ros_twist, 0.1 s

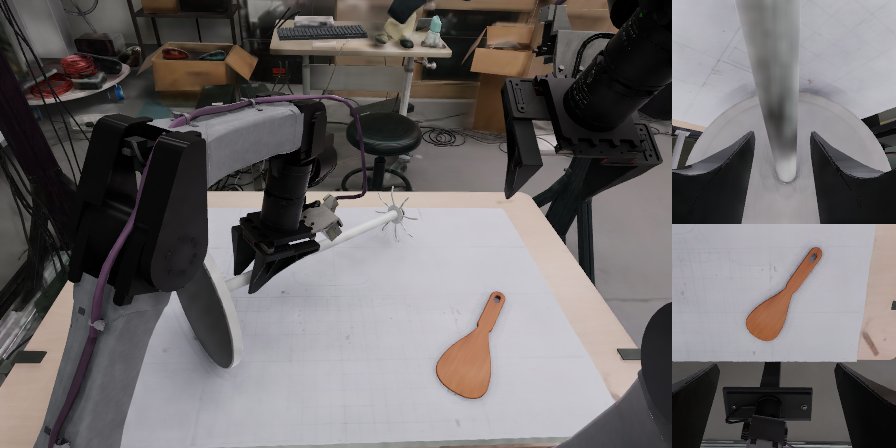R 272 -269 301, 46 2 -89, 0 -100 -2, 87. L 326 94 96, -15 21 -97, -80 -60 0, 42. Camera -91 -6 548, 77 -5 -64, -4 -100 3

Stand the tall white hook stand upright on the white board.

right_twist: {linear: {x: 0.000, y: 0.000, z: 0.000}, angular: {x: 0.00, y: 0.00, z: 0.00}}
right_gripper: {position: 0.087}
left_twist: {linear: {x: -0.003, y: 0.002, z: -0.002}, angular: {x: 0.00, y: 0.00, z: 0.00}}
left_gripper: {position: 0.042}
